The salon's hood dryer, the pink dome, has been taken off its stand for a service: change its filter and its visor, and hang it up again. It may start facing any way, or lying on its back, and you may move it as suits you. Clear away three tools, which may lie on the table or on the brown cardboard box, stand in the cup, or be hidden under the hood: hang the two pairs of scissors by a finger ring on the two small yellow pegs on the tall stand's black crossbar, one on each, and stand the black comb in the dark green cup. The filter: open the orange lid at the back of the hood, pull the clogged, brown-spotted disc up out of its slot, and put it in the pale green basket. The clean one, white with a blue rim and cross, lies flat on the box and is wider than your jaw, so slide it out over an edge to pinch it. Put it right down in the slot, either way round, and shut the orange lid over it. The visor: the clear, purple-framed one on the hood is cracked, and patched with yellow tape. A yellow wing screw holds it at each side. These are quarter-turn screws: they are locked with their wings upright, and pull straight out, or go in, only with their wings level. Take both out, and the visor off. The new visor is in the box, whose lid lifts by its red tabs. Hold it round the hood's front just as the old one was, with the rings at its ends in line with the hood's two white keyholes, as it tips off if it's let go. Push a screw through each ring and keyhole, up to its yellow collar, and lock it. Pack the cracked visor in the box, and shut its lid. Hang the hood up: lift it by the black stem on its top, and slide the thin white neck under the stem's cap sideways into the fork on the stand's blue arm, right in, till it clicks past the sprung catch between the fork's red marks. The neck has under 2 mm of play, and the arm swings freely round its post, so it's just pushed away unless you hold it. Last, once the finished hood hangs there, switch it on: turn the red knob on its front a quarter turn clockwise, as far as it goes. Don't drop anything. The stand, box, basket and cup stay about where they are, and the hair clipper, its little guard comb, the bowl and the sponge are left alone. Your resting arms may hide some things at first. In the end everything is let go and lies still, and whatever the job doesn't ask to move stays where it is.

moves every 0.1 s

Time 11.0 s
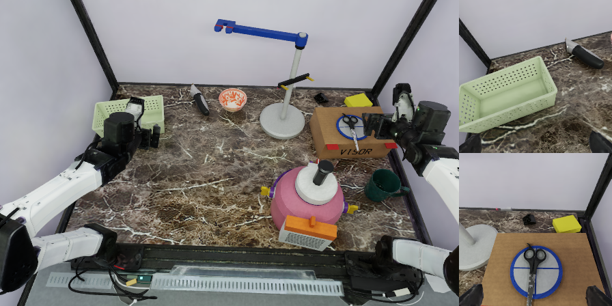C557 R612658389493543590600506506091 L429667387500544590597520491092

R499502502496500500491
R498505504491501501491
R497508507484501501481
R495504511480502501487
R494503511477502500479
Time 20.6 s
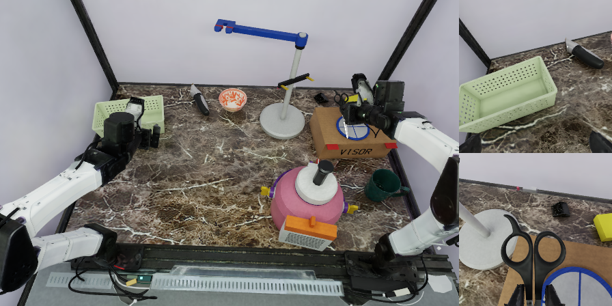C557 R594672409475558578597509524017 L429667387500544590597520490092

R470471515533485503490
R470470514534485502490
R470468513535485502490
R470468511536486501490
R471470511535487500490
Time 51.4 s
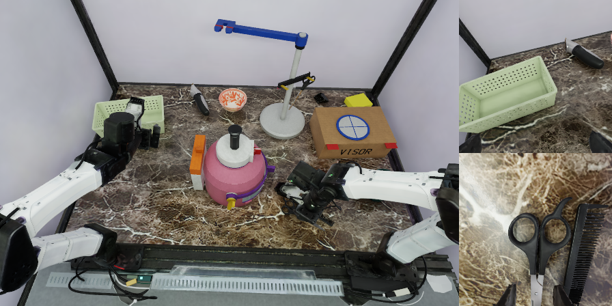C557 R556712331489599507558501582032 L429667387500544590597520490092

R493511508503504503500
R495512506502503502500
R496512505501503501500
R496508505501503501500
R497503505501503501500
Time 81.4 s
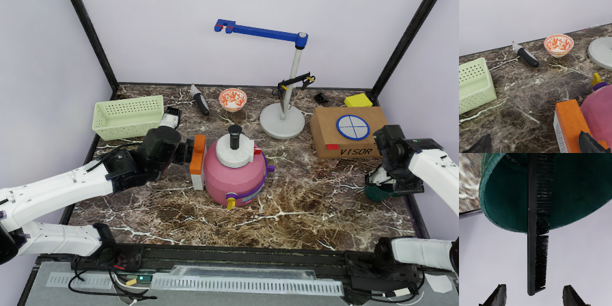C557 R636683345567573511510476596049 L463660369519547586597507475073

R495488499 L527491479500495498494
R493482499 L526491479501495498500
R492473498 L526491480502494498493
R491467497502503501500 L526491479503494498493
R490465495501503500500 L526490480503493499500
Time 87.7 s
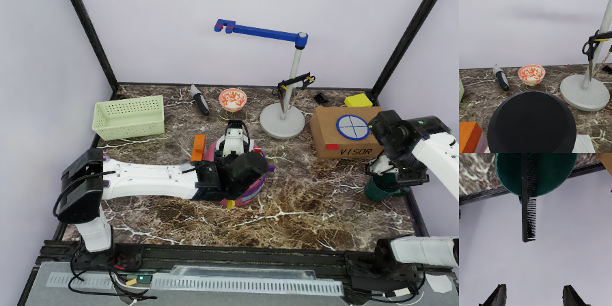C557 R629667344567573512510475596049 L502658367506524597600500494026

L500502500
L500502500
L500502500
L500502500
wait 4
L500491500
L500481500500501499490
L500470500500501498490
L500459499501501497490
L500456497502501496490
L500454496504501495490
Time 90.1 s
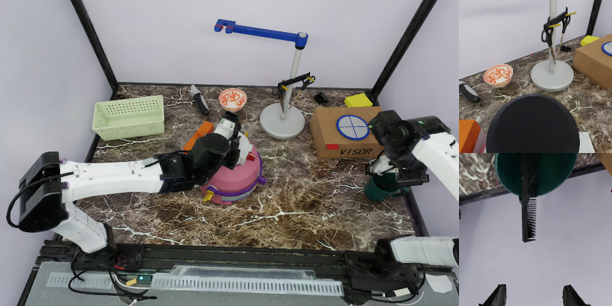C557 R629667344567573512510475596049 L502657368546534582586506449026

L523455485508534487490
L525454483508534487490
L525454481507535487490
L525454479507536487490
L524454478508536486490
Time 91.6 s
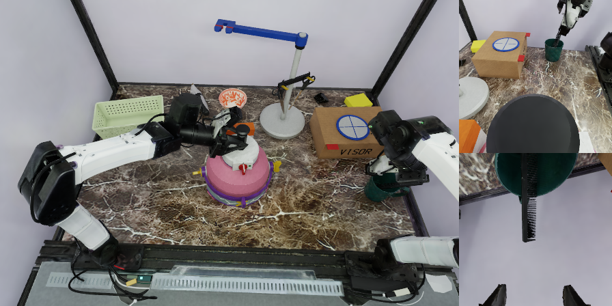C557 R629667344567573512510475596049 L510657362593535507509496400026

L513462486509515487490
L512469489509511487490
L511476491508508487490
L511480492507506488490
L510485493506505490490
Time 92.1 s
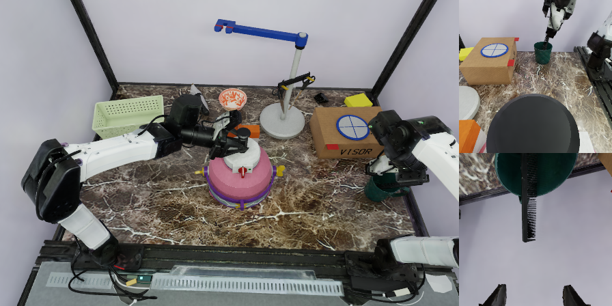C557 R629667344567573512510475596049 L510658360595531500501498400026

L509483495504504492490
L509487496503503493490
L509490496502503494490
L508492496501502495490
L508495497500502496490
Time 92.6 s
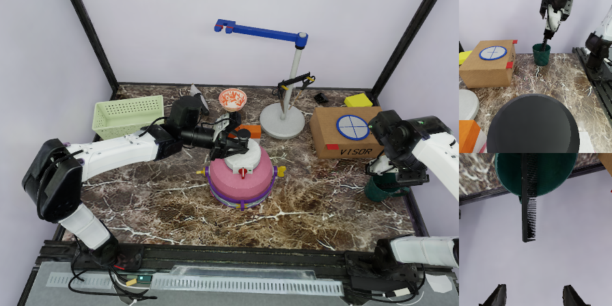C557 R629667344567573512510475596049 L511658360596530499499499400026

L508498497500502496490
L508500497499502497490
L508502497499501497490
L508502497
L507502497
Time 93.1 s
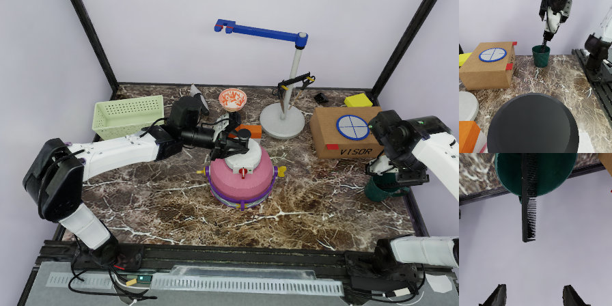C557 R629667344567573512510475596049 L511658360596528499499499400026

L507502497
L507502497
L507502497
L507502497
L506502498
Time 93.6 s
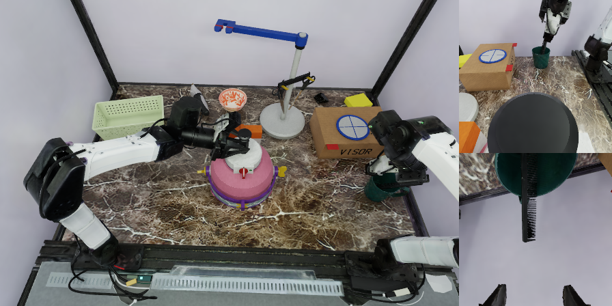C557 R629667344567573512510475596049 L511658360596527498498499400026

L504502499
L503502498
L503502498
L502502498
L502502498
L497493496499500501540
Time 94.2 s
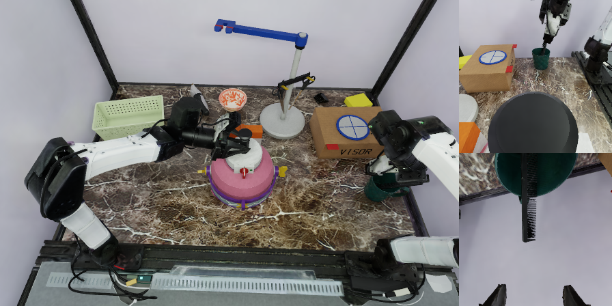C557 R629667344567573512510475596049 L512658360597526498498499400027

L491485493499500501540
L492485494499500501537
L493483496
L488477497503500498500
L481473498504500497500
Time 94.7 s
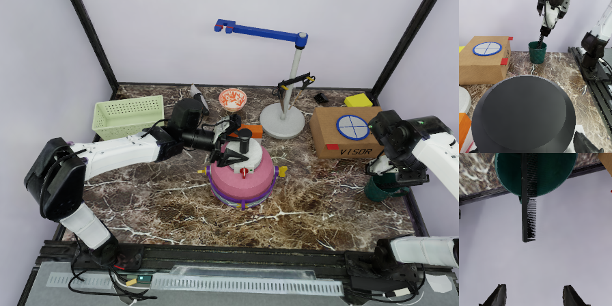C557 R629667344567573512510475596049 L510661359595530496498494400065

L474472498505500496500
L472472499505500496500
L476474498506500497500
L481477497506501497500
L486480496506501498500
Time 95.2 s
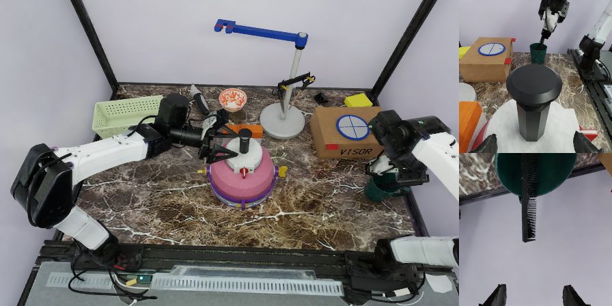C557 R629667344567573512510475596049 L503657359596529497499493400065

L487482497506501498500
L487481498506501498500
L486480499507500497500
L485480499507500497500
L486480498507500497500
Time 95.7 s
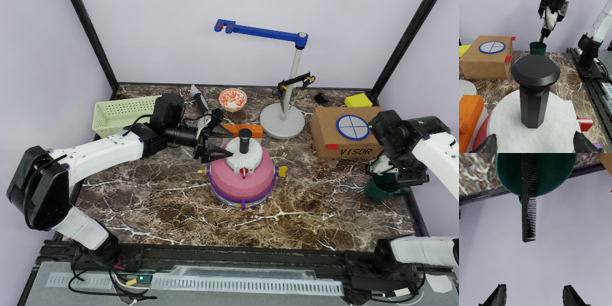C557 R629667344567573512510475596049 L500657360596529496498492400065

L489480498507500497500
L492481498507501498500
L494482497507501498500
L495482498507500498500
L495480499507500497500
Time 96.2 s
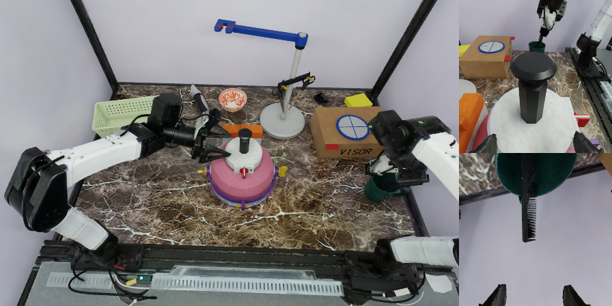C557 R629667344567573512510475596049 L498657359596529496498493400065

L495480499507500497500
L496481499506500498500
L497486500504500498500
L500493501
L501496503
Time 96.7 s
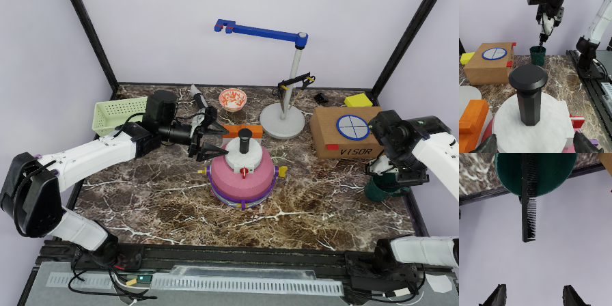C557 R629667344567573512510475596049 L497653359596527497497498400065

L501497502
L501498502
hold
hold
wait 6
L494508510497499497500
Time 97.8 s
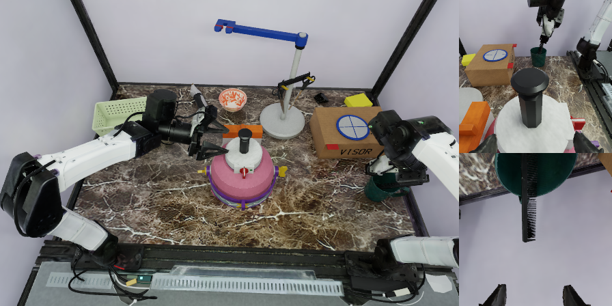C557 R629667344567573512510475596049 L497652359597526497497498400065

L488514519494498494500
L481521528493498492493
L479529529491498491493
L479528526492500490495
L487518515495501492500
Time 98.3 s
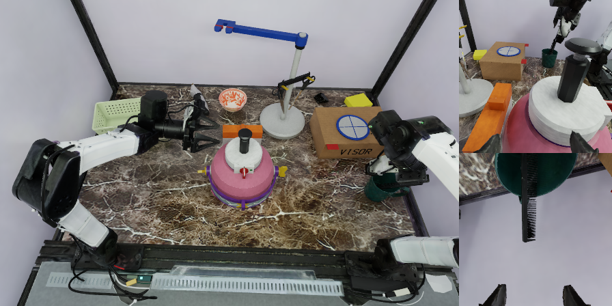C557 R629667344567573512510475596049 L490660371598519500502490401059

L487516514498502492495
L487517515501502492495
L483525521501501491500
L486525517499500494500
L488523515502501494500
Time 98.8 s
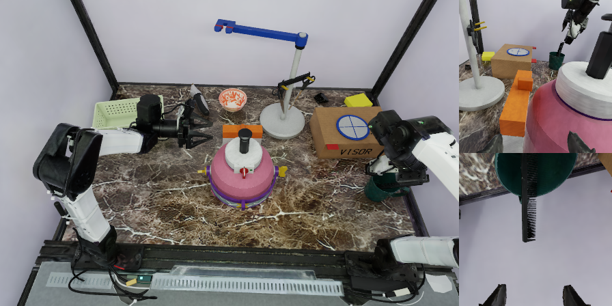C557 R629667344567573512510475596049 L484669382600510501502488401055

L492516512505501493500
L492515513507501493500
L497516512507502494500
L503510509508503494500
L510501504508503496500
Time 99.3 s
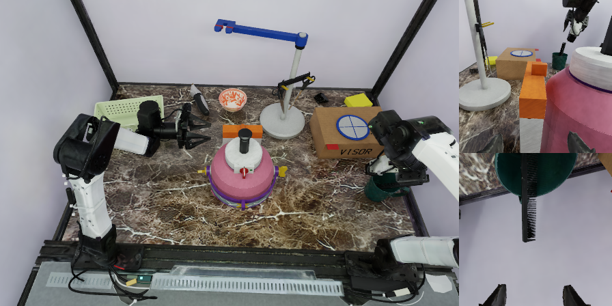C557 R629667344567573512510475596049 L483677387600503500500493400055

L513495502506502497500
L514493498504501498500
L515494498
L515499498
L515501500
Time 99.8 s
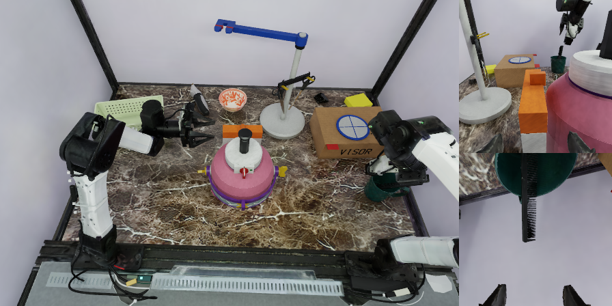C557 R629667344567573512510475596049 L486675387600500497497500400055

L514503502497498500500
L510503502497497500500
L508503503497497501500
L505503503497496501500
L504503503498496501500
L504503503497496501500
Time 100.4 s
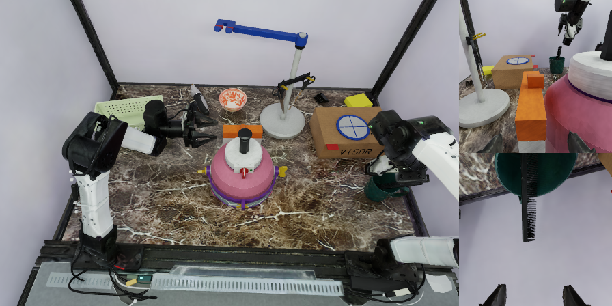C557 R629667344567573512510475596049 L488675387600500496496500400055

L504503503497496501500
L504503502497497501500
L503502501
hold
hold
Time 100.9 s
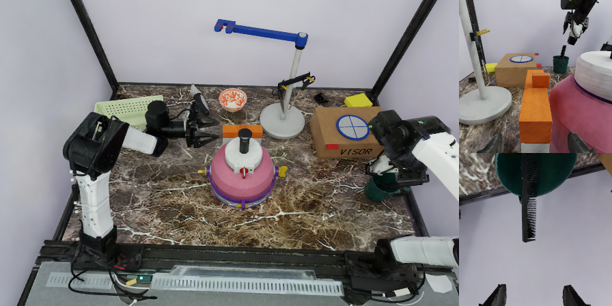C557 R629667344567573512510475596049 L489676388600501499499498400055

hold
L499499498
L499499498
L499499498
L499499498
L499499498
L499499498
hold
L500498499
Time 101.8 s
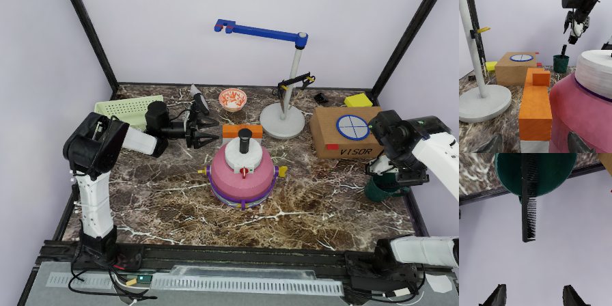C557 R629667344567573512510475596049 L489676388600501499499497400055

L500497499
L500497499
L500497500
L500497500
L500497500
L500497500
L507497500502501499500
L514497500
L520497501502502499500
L524496503
L518498507
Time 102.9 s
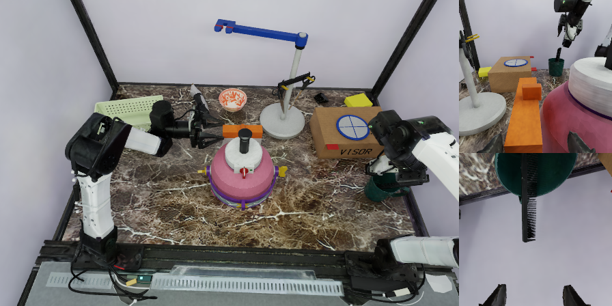C557 R629667344567573512510475596049 L493674386600500495495499400055

L510504509
L504509510498498501500
L502510510498498501500
L502510509498498501469
L502511509497498501469
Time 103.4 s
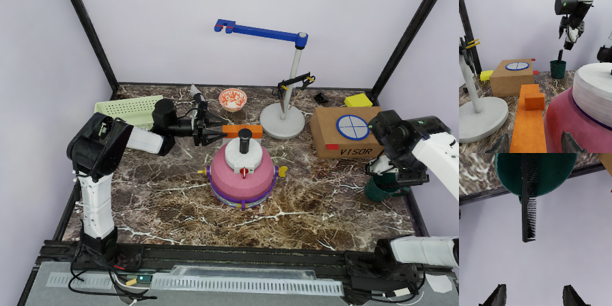C557 R629667344567573512510475596049 L496672386600499496496502400044

L502511505497499501480
L501511502497500501493
L501511501497500501493
L500511501497500501493
L500511502493499502490
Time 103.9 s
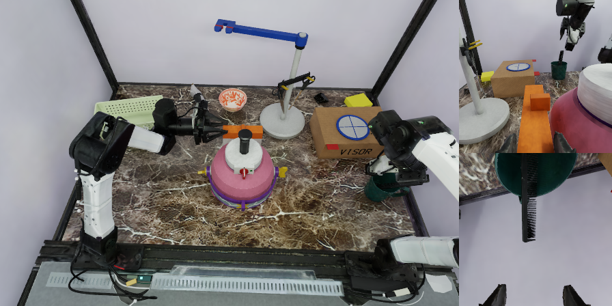C557 R629667344567573512510475596049 L496672387600498496496502400031

L499511502488499502490
L500510504481499502490
L500510505474500502504
L500509505469500502500
L500509506466500502490
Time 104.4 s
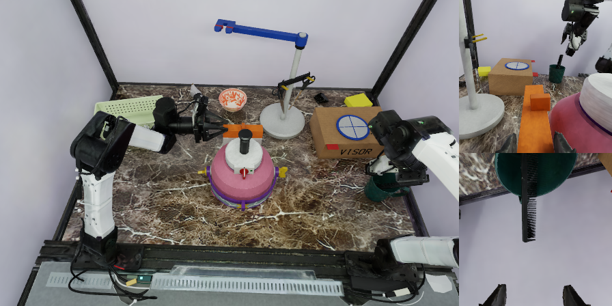C557 R629667344567573512510475596049 L496671389600498496496489401031

L500510505464500502490
L500510505463500502490
L499510504463500503504
L499510504462501503500
L499511504462501502490
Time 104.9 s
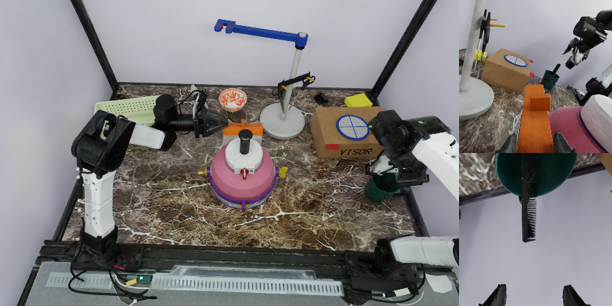C557 R629667344567573512510475596049 L496671392600498498497454411031

L500511503462501502490
L500511502463502502504
L500511501463502502500
L500511501463502501490
L500510500464503501490
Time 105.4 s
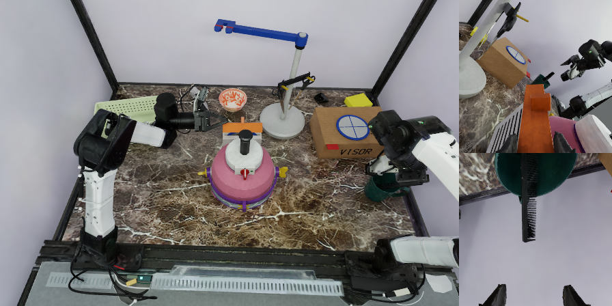C557 R629667344567573512510475596049 L496672395600498500498426433031

L500510500464503501504
L500509499465503501500
L500509498465503501490
L501508497466504501490
L501508497466504500504
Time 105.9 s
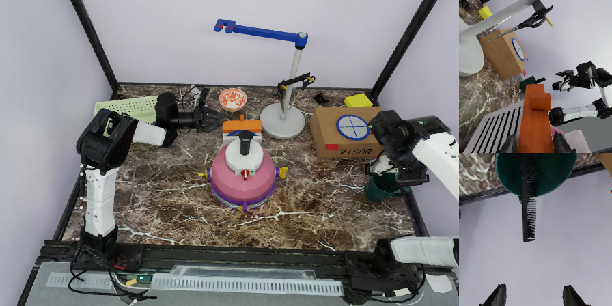C557 R629667344567573512510475596049 L496675398600498502499407464031

L501507497467504500500
L502506496467504500490
L502505496468504500490
L502504496468505499504
L502503496468505499500
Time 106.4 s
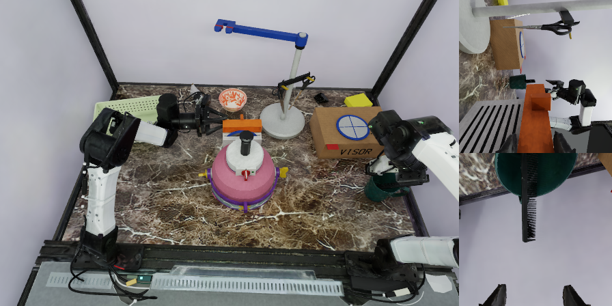C557 R629667344567573512510475596049 L496678399600499503499400501031

L501502495470505499490
L501501494472504499490
L501499494476504499504
L501498494480504499500
L501496493487504499528
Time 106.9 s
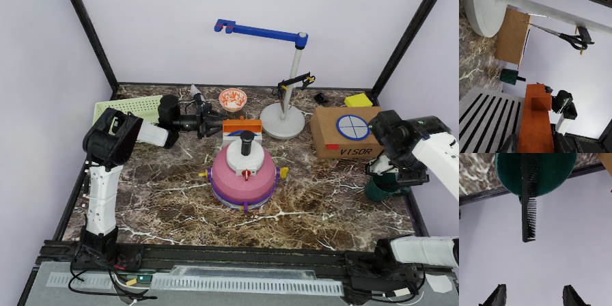C557 R629667344567573512510475596049 L496681400600500503499405531034

L501494493492504499527
L501492493497504499521
L501491494500504499500
L501491495501503499500
L501491496502503499500
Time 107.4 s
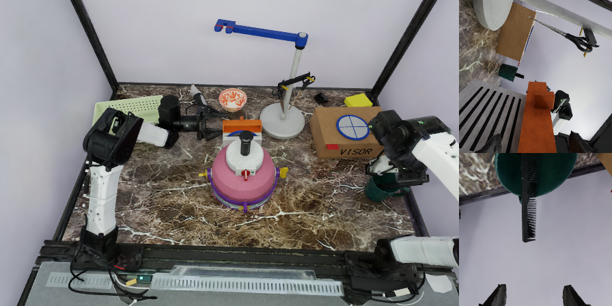C557 R629667344567573512510475596049 L496681399600501501500408538057

L501497500502502499500
L500503504503502499500
L500509505
L500516505
L500518502
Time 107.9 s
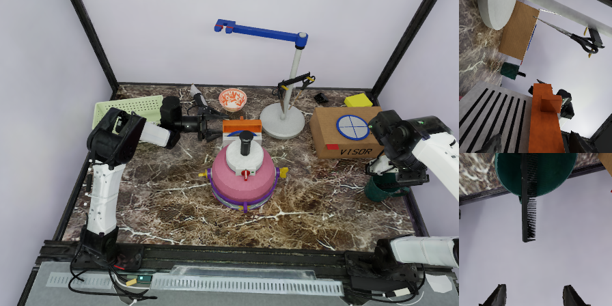C557 R629667344567573512510475596049 L497685400600501498501408539057

L499516503503500499500
L499508502504500499500
L499506501
L494499501
L489492503
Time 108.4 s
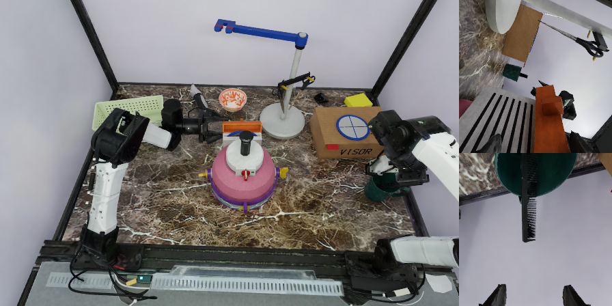C557 R629667344567573512510475596049 L497687400600500498501408538057

L486492502
L485492502
L484493502
L485492501
L485492500
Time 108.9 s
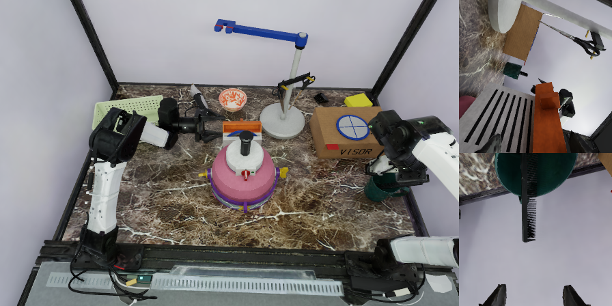C557 R629667344567573512510475596049 L493687401600500497501408538057

L485493499
L487493499
L490492499503499499500
L493490499504499499500
L494490499504499499500
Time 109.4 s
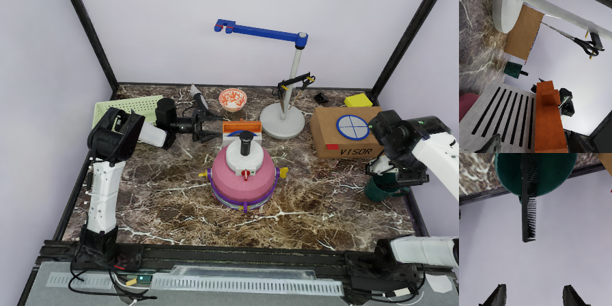C557 R629667344567573512510475596049 L491688401600500497501408539058

L494490499504499499500
L494490499503499499500
L495490499504499499500
L496489500504499499500
L498490500503499499500
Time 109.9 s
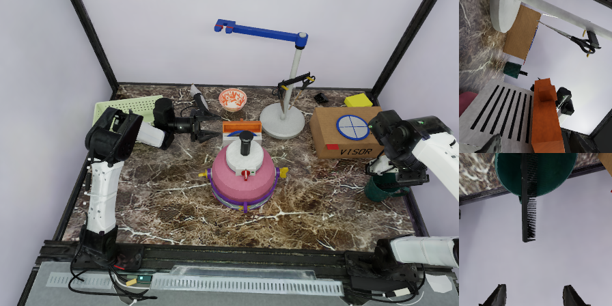C557 R629667344567573512510475596049 L490687401600500498500407538058

L500495500
hold
L501504501
L500504501
L500504501
L500504501
L500504501
L500504501
L501504501
L500504501
L500504501
L500504501
L500503500
L500503500
L501503500
L500503500
L499501499503500501500
L498500499508500502500
L496497498515499503493
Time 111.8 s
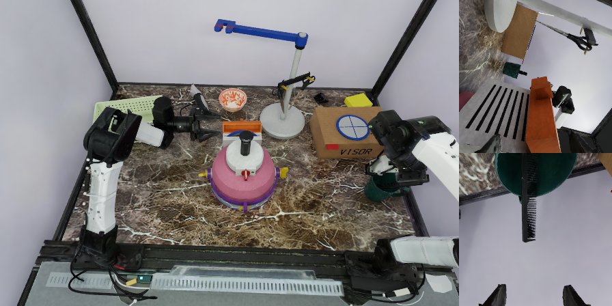C557 R629667344567573512510475596049 L490686401600500498500406534057

L494491497522499503493
L493484497527499503490
L493475497532499503494
L495471497535499503491
L496474495535500504494
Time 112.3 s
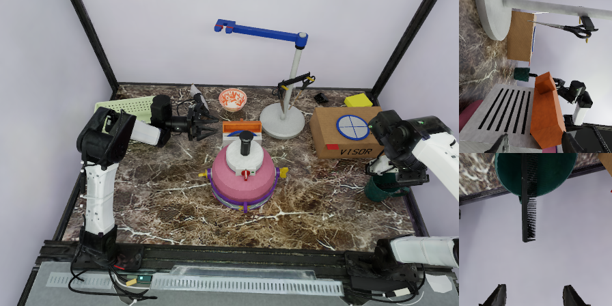C557 R629667344567573512510475596049 L488685400600503499504401514045

L497478494535500504492
L498482493534500505495
L499483492534501505492
L500483492534501505495
L502483491534502506492
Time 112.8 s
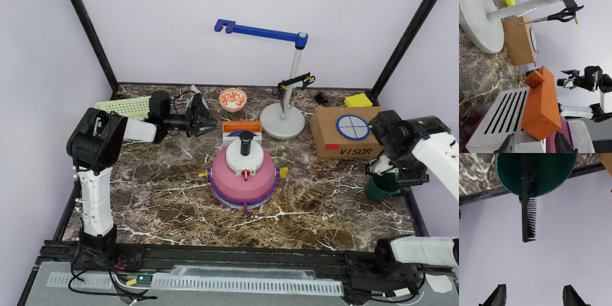C557 R629667344567573512510475596049 L487681398600509501508403476032

L503483489534502506495
L505484488534503506492
L504485489534504506495
L506486488534505506493
L507487487533505507500
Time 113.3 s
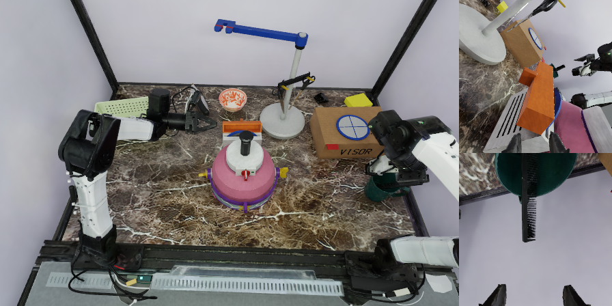C557 R629667344567573512510475596049 L487679395599515502514417446022

L507485487533505507494
L507483487534506507500
L507484488534507506500
L506485489534507507500
L507485490533507507500
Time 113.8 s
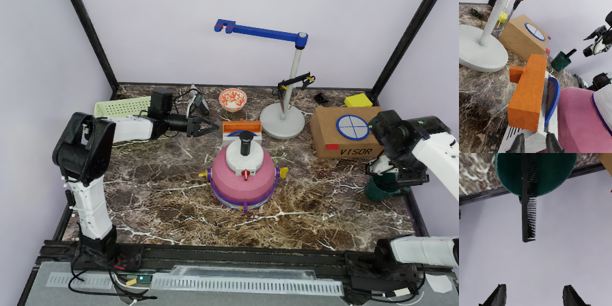C557 R629667344567573512510475596049 L488678392597522502515440422018

L507483490533508507500
L508481491534509506500
L509480492535509506500
L509480493534510506500
L510481493533510506500
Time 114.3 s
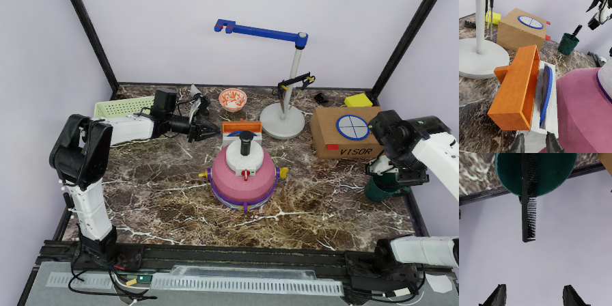C557 R629667344567573512510475596049 L490679389595530501512468406018

L509480495530509506500
L509481495528509505500
L509482496523507504500
L510482497520507502500
L513483498515505501500
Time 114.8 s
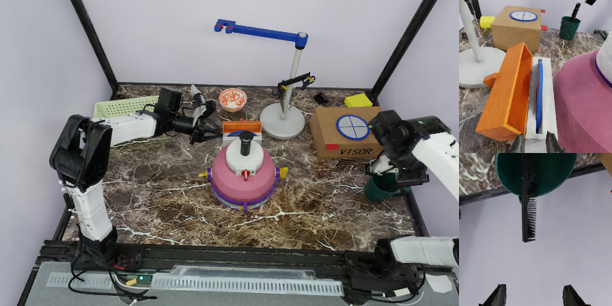C557 R629667344567573512510475596049 L492679387593536501505489401018

L514483499512504499500
L515483500509503499500
L514485501508502498500
L515486503507502498500
L515487503507502498500
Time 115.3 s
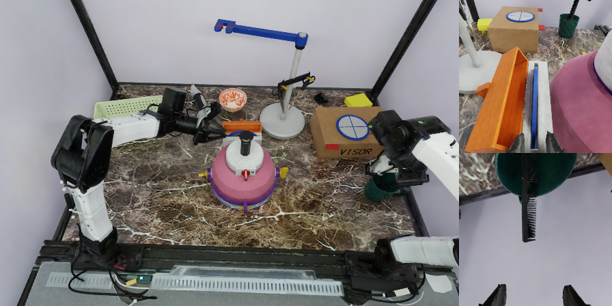C557 R629667344567573512510475596049 L495679387593537501504494400018

L515488504506502497500
L512490504505501497500
L509492504504501498500
L507491504504501498500
L507491503503501498500
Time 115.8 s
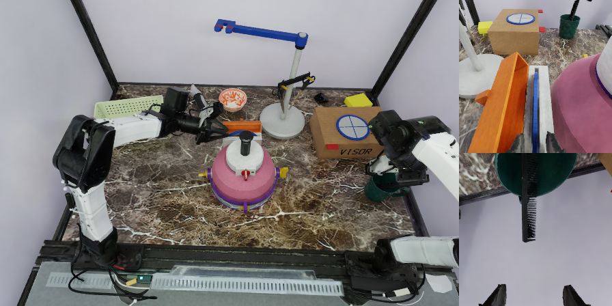C557 R629667344567573512510475596049 L497678387593537502504496400018

L507491502503502498500
L507491502503502498500
L506491502503501498500
L504494500502501498500
L502497500
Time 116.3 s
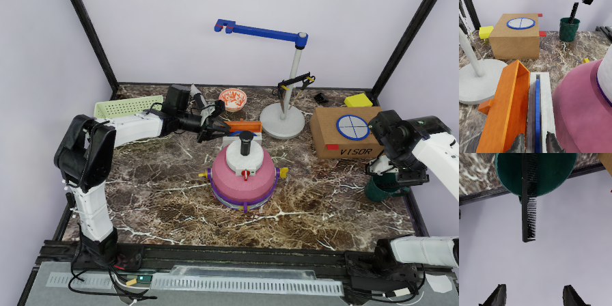C557 R629667344567573512510475596049 L498676387593536502503498400018

hold
hold
hold
hold
L506501499
L512503498499502500500
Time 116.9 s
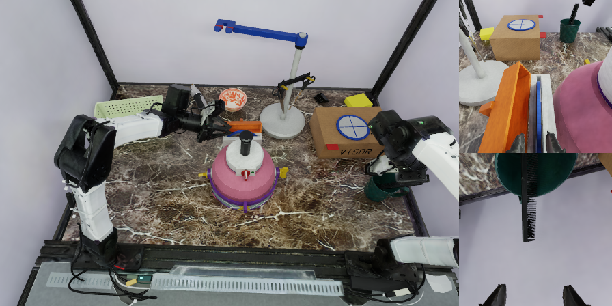C557 R629667344567573512510475596049 L499676388594535502503499400018

L517504498
L517504499
L514504500
L507502502
L506502504
